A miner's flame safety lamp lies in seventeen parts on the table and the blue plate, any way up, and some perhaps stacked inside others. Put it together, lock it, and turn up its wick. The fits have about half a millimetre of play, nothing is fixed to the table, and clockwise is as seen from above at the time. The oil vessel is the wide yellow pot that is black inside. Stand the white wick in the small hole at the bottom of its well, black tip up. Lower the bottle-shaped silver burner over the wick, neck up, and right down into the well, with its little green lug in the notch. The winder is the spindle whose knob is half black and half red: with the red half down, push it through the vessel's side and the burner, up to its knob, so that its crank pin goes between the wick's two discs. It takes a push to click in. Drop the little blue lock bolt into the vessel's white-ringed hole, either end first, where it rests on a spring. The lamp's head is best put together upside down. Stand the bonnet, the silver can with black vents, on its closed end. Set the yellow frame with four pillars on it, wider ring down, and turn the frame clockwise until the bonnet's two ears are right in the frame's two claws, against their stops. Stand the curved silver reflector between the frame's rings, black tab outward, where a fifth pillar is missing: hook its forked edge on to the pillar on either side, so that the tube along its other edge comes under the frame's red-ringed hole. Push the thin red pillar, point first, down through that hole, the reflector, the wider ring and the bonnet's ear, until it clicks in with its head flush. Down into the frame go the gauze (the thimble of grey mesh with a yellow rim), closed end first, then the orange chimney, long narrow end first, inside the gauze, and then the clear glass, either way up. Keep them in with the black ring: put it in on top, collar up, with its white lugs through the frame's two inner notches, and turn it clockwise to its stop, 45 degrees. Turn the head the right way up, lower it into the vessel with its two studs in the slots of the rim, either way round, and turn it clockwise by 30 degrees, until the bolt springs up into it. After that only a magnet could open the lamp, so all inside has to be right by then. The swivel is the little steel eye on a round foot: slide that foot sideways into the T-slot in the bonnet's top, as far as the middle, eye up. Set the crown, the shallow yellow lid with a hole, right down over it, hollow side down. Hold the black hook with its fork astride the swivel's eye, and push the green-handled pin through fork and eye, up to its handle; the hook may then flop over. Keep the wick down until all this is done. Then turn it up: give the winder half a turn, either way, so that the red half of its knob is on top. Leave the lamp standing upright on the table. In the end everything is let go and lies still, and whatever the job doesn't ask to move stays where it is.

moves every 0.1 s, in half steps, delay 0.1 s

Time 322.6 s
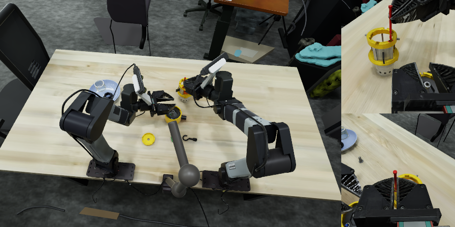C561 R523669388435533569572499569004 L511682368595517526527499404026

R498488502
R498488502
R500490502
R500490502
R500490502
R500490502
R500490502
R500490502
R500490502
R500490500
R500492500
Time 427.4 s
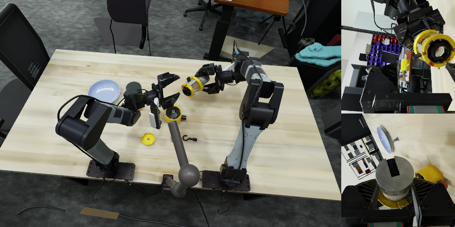C561 R538678392412545518536586464056 L516665375590502543507598481089

R470458472548472502490 L479482482445494482500
R464454469550470502490 L482484477445496484500
R459456467550468502490 L486486473445500484500
R459460467548468502490 L486482473447498482500
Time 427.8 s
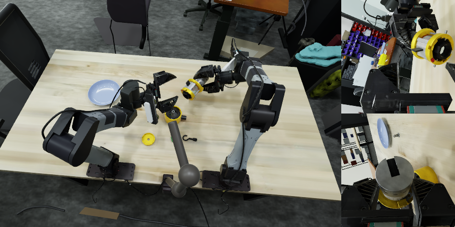C561 R536674389412544517542590488056 L513663372589509544513588455089

R461462467550468502490 L484482475445498482500
R464464469550470500490 L486484473445498484500
R463462467548470500490 L486484473445498484500
R465466466548470498490 L488492473447498484500
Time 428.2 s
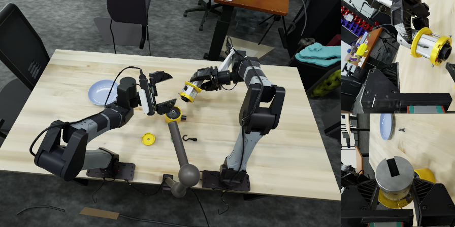C561 R532671385411543514545588516056 L510662370588517544520571433089

R467472466548468496490 L488502475447498482500
R472478472540472497490 L490534475449500486500
R474482478534478497490 L492562475449500490500
R479484484530482500490 L494586472452502496500
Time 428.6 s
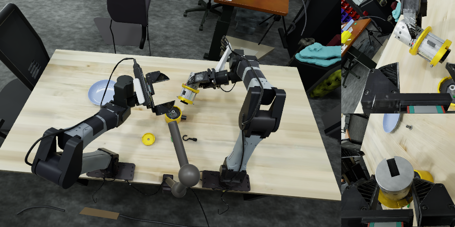C561 R528667381410543511543581540056 L508661368588520543527553420089

R479482482528482500490 L492614469448502498500
R476482480530480500490 L491624467450500496500
R476484478530480500490 L490618467451500494500
R474486476530480500490 L489620463447500494500
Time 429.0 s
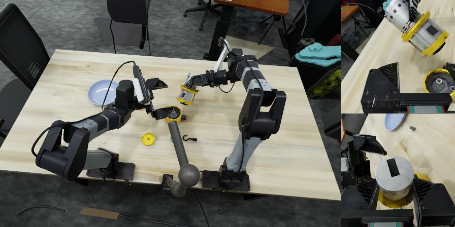C561 R526665379410543509541572556056 L506673367588525540530536412089

R476488476530478498490 L487620463447500494500
R476490478532478498490 L489616459447500494500
R474492478536476497490 L499614462454502495500
R472492474538476497490 L509612463460502495500
